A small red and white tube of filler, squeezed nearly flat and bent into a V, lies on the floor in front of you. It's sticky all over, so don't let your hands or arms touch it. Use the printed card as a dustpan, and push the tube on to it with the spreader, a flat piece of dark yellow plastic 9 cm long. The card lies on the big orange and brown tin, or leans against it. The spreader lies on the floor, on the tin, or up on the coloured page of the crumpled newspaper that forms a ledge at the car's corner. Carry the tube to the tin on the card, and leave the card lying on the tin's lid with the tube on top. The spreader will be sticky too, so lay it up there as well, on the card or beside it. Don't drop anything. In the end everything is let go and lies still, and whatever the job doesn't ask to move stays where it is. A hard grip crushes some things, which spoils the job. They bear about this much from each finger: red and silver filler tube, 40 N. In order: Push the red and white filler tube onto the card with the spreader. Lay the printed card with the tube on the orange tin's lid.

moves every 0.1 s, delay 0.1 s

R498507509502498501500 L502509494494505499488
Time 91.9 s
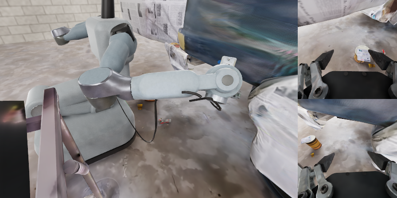C534 R580587392552552568581497441102e458553351 L457582617582556509509503400102e335553545

R496515517504496502500 L504518487487509498488
R492526530507493503500 L505529483479510498480e503480529
R490533539509490504500e511496498 L506535480475510497486e506478536
R486540547510489504500e515495498 L505542477471507498480
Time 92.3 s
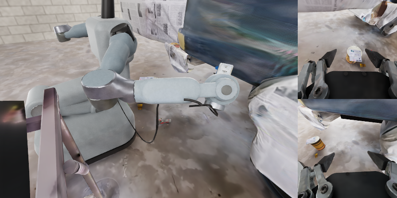C534 R578593402545547576585503448102e460554351 L461589610584552486495482402084e337550553

R483546548510488504500 L505543474469503499487
R479547550511488504495 L505542470469498499481
R480545550511489503495 L505541468469494500487e504497511
R478544549510489502495 L503540465470489501480e500496501
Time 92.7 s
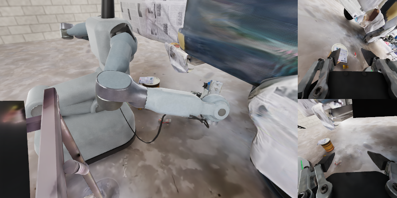C534 R572610423530536588592513464100e468555351 L464605597585538464491442419061e340548562

R476544549508488502500e533504503 L501541462472487502486
R474542549505487502500e537501504 L499538459473484503480
R471541549502487501500 L500534460474483504486
R469538549500486500500 L499529460475483506480e491496476
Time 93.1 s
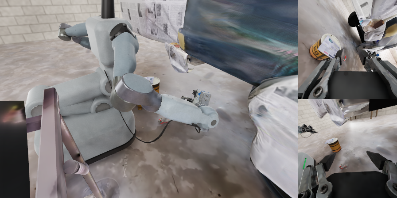C534 R562627443513527595597516482097e481558352 L464621583591528471509415448039e338549557

R468537550498484500500 L498526462476483508486e492490480
R468535550495482498500 L496522465479487508490
R467534549493481497500 L496518471482489508500
R466533549491480495494 L498512480487492506500
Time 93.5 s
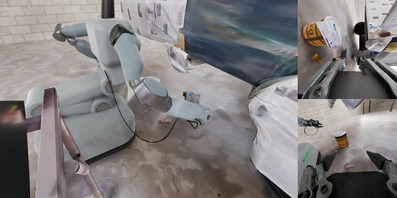C534 R549643462491533594599515504097e493565357 L462631569593531483528406481021e335547549

R465533548490479494494 L499507484491495504500e499488505
R464531547489478492495 L500503492495498502500e501488513
R463532546488477491500 L499501494
R462531546489476489500
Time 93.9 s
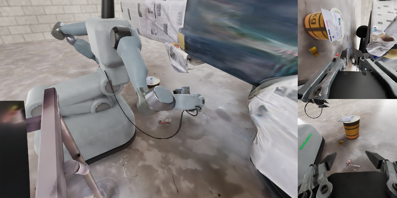C534 R534660479468551580594509532091e501578368 L462634564593535485534406493020e334544549

R462530545489475487500
R464527542491475485500 Le501495508
R466524540493474483500 Le502495509
R470522535495474482495 L500501498
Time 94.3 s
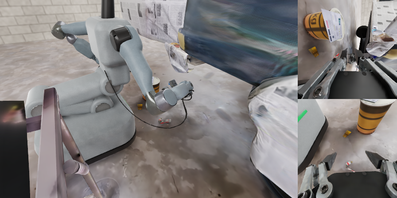C534 R521674495457571556578499563091e510591384 L462634564593535485534406493020e334543550

R471519533498473482495
R475517527499473482500e520507536
R475516524500473483500e520504534
R479516519501472483500
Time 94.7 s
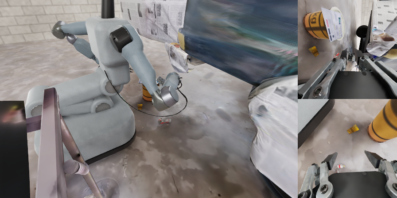C534 R512682507461585536547485587087e517597400 L462634564593535485534406494020e335543551

R478515517502471484500
R479514513503471485500
R479514512503471486500 Le501496506
R480513511503471486495e511499526 Le501496506
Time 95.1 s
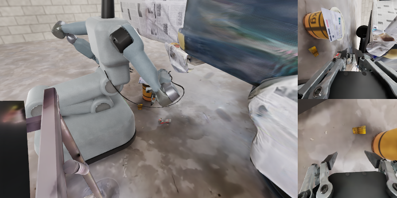C534 R505688514470592524503476597087e521599411 L462634564593534485534406494020e335543551

R481512511503470487495e511498526
R483512509503470487495
R482512509503470488500
R482512508503470489500
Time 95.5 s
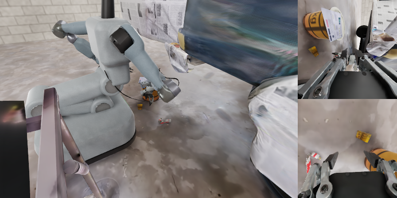C534 R498693520480596518457475587082e524599421 L462634564593535485534406494020e335542552

R482512509504470489500
R482512509504470489500
R481511508503470490500
R481511508503469490500
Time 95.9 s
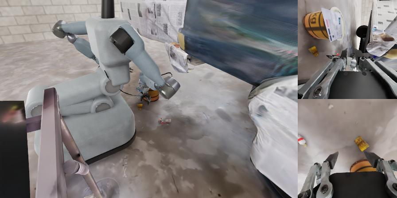C534 R490697525489598516421481558081e526599430 L462634564593535485534406494020e335542552

R481512508504469491500
R481511506503472493500
R485511504503475494500e515484529
R489508504503481496500e516482529
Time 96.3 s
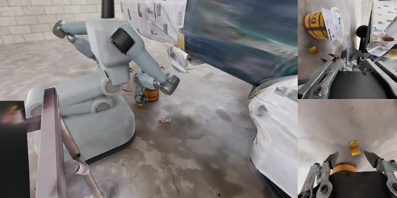C534 R479701530492598519402489515081e528597439 L462634564593534485534406494020e335542552

R496506502502486496500
R498505502501491498500
R496504501500493499500
R500502500500496499500e506491513
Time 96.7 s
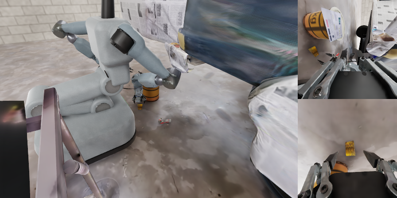C534 R477703531492598520400492500081e532593446 L462634564593534485534406494020e335542552

Re506492510
R503500500
hold
hold
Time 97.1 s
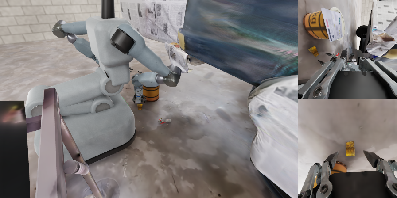C534 R477703531493598519400493498081e533591448 L462634564593534485534406494020e335543553

hold
R500511502 L503513500500500496500
R500522503 L507527499499500491500
R501525501 L508541500498500489500
R501524500 L510547500498500488500
R501519501 L510549502498499487500
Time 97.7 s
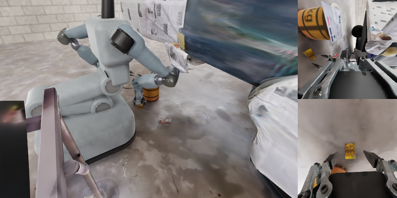C534 R477710532492598520400492498081e531593450 L465644563597521484520402495020e340558554

R501515501 L511549502498499487500
R501513501 L511543501498499490500
R500512502 L512535502499499493500
R501508500500499499460 L514521501500500496500
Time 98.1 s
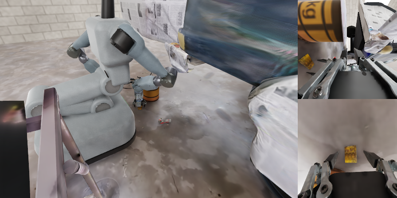C534 R477717533492598520400492498081e529595452 L470662562599502485502400498020e351583551

R501503500500499499460 L517511500
R500501499500500500460 L518503498e508512493
R503501499500501500460 L518500497e506510493
R504502498500501499460 L512498500500499499479
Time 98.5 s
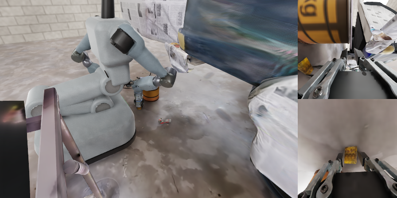C534 R476717534492598520400492497041e528595453 L475665561599501484501400498020e356589550

R504502498500500499461 L508497501500500499479
R503502498499500500461 L504499500500500500488
R503502498499500500461 L502500500
R503502498
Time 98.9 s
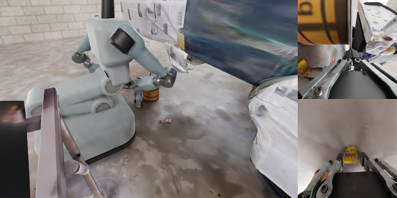C534 R476717534492598520400492497040e528595452 L478665561599501485501400498002e357591549

R503502498
R503502498
R503502498
R503502498
R503502498
R503502498
R503502498
R503502498
R503502498
R503502498
R503502498
R503502498
R504491493
R505480488
R511472482502497501490 L500489498500501500498
R517469478504494502490 L500478497500502500498
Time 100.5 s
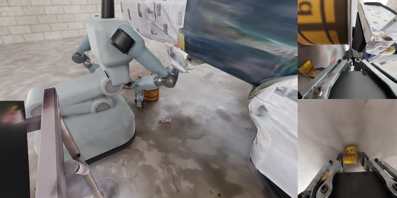C534 R479713530492598519400493497040e532592449 L478664561599501485501400498002e356590549

R533472470503492500490 L500474483500509501498
R539472469503489500490 L500477470500516502498
R543473467501488499490e534445479 L498484453501521505498
R546475466499488498490e530443484 L495490441503524507498
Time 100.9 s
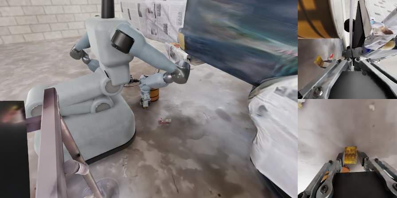C534 R492702517489597522402492484040e544577436 L478656553595504469503400497002e353583555

R546478466498487497490 L493499436504523509498
R549482465496488498490 L492506438506520511498e502483526
R548486466496490499490 L495522445507515512498e505493518
R550488468497491498490 L498534451507511513498
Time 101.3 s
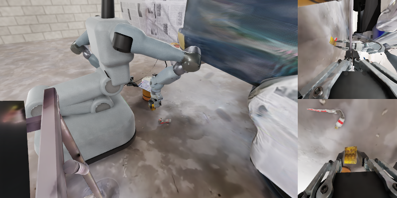C534 R509695502487598516406493467040e553557429 L474659531580522444516402486002e353578564

R544492470497492499490 L509543462506507510498
R538494475497493499490 L518545469505505506498
R529495482499495499490 L526547477503504503498e533539495
R522496487500497500490 L529544479500505501498e540540499
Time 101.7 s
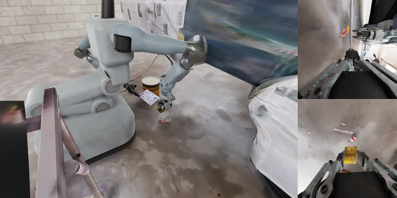C534 R525692490487599511410493457040e555544424 L478676516571536439526407475002e360587562

R510498493 L527537483498506500498
R504499499 L524529485497505499498
R499499501 L517522491498504499498
R498499501 L511516493498503500498e526511509
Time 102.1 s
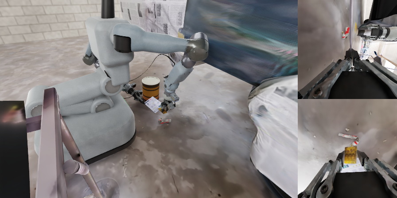C534 R529691488487599510411493455040e556541423 L489689509566534433523406475002e374600561

R498499501 L504509497e515504511
L499504498
L498502499
hold
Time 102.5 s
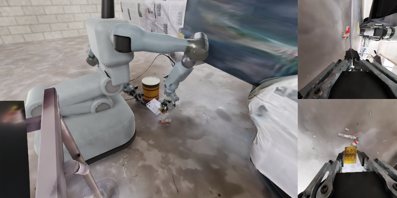C534 R529691488487599510411493455040e556541422 L491692508565533432523406476002e380603562

hold
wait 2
R505505486 L501513498
R510509473 L503527497
R517515456 L503533496
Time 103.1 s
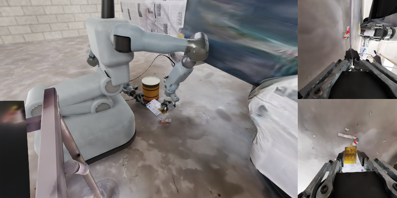C534 R530692485486598511411493454040e555541421 L491695507565533432522405476002e382604562

R519517452499502500490 L502532497
R520519449498503499490 L501525499
R518520450 L499519499e515505501
R512526466 L499510500e510502505
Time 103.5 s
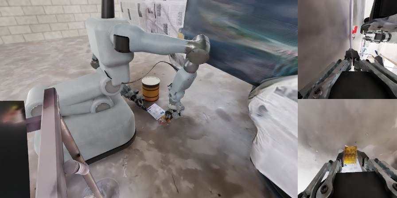C534 R536698467487599511411493456040e553542412 L492706506565533432523405476002e389609559

R508533479 L499504499
R501532495e497528506 L498502500
R500529502e497527508 L498502500
R497519511 L498502500
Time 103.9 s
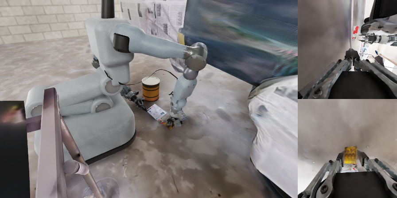C534 R538711460487599510410493456040e552550413 L492707506565533432522405476002e391609560

R495511516 L499502500
R494505520 L499502500
R493502520 L499502500e503498506
R493500521 L499502500e503498507
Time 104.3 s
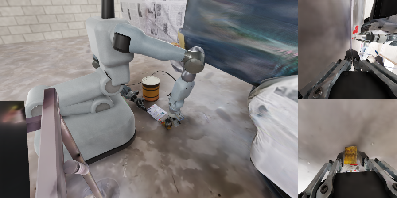C534 R537714466487599510410493456040e552554417 L492707506565533432523405477002e391609560

R492500521 L499501500
R491500522 L499501500
R490500523
R490499521
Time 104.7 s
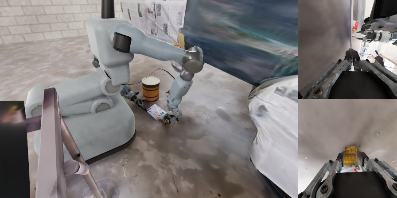C534 R534714474488599509410493456040e553556421 L492707506565533432523406476002e392609561

R490498520
R490496519
R490494519
R489493519
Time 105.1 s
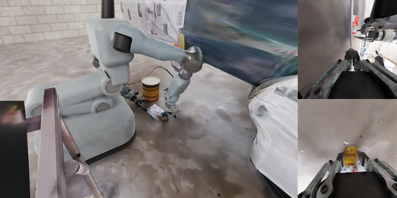C534 R531713481487599509410493456040e553557425 L492707506565533432523406476002e392609562

R490493520 Le503498506
R491493520 Le504498506
R491493519
R491493520e499503504
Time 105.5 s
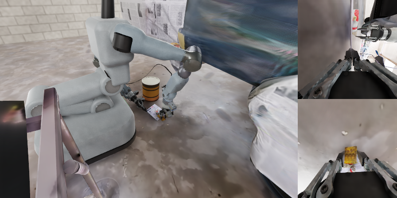C534 R527711488487599509410493457040e553557428 L492707506565533432523406476002e392608563

R490493520e499504504
R490494519
R490494517
R498495500
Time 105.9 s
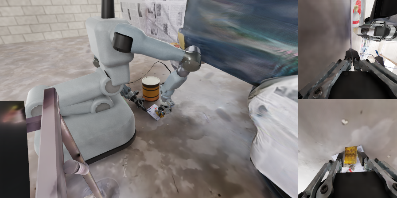C534 R524708496488599509410493456040e553558430 L492707506565533432523406476002e392608563

R504495485
R510495473
R510493473
R508493477
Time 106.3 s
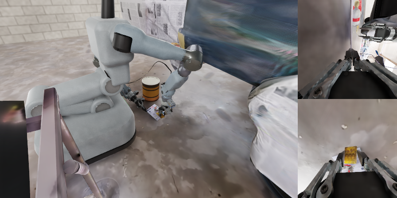C534 R526706489487599510410493456040e553555426 L492707506565533432523406476002e392608563

R507494482
R503497490 Le503499505
R501499497 Le503499505
hold
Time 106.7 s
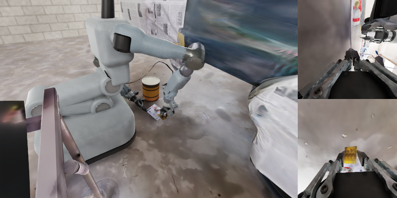C534 R528704483487599510410493457040e554552421 L492707506565533432523406476002e393608564

hold
hold
R511502510500502501490
R522505520500504501490
R538507534501507499490
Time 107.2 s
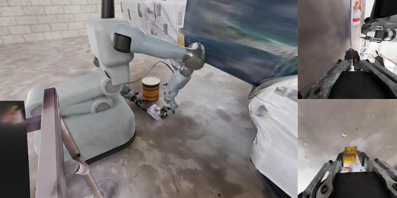C534 R530704485486599510410491458040e554553423 L492707506565533432523406476002e393608564

R543509540501508499490
R543509541500508499490
R541509540500507499490
R523508537500504499490
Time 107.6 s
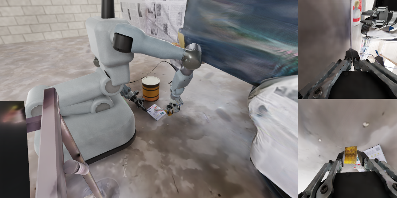C534 R545708500487599511406491467040e554557433 L492707506565533432523406476002e393608564

R507506536e494516521
R490504524e495513511
R485503512
R483502498
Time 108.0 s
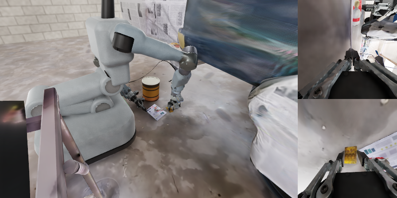C534 R548709512488599512405493469040e552561440 L492707506565533432523406476002e393608564

R480500494
R482499490
R483500490
R499496489
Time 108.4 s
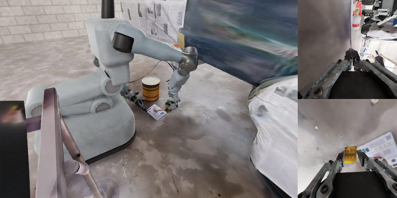C534 R542709511489599512405493469040e552561437 L492707506565533432523406476002e393608564

R514492489
R520482484
R515474481
R506476482
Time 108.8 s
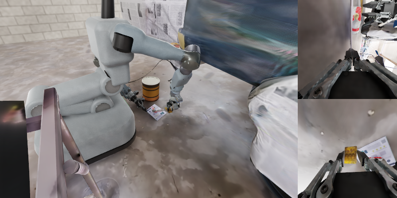C534 R546704505488599512405492470040e553557433 L492707506565533432523406476002e393608564

R502482486
R500491493
R500497496
hold
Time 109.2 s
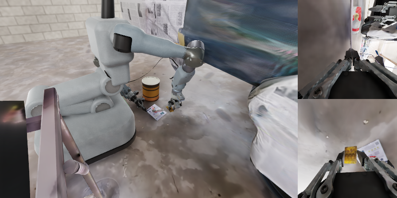C534 R547698501488599512405492470040e555551427 L492707506565533432523406476002e393608564

hold
R501501498
R501501498
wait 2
R502498494501502498490 L500490500496500496498
R504495489502504497490 L500480501492500491498
